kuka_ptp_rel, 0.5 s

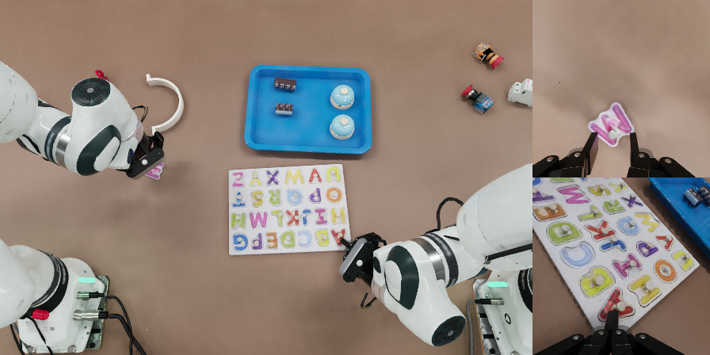R joints 74 14 12 -156 -113 139 133, 107 -140 22, 59 35 -73, 77 -53 37, 0. L joints -42 4 13 -165 -3 170 115, 309 364 37, 0 0 -100, -62 78 0, 36. Camera -110 23 1043, 35 3 -93, 1 -100 -3

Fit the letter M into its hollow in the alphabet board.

R: GRIP(0.1)
L: PTP_REL {A1 0.80, A2 3.23, A3 -1.83, A4 0.75, A5 -4.51, A6 2.37, A7 3.40}
L: GRIP(35.9)
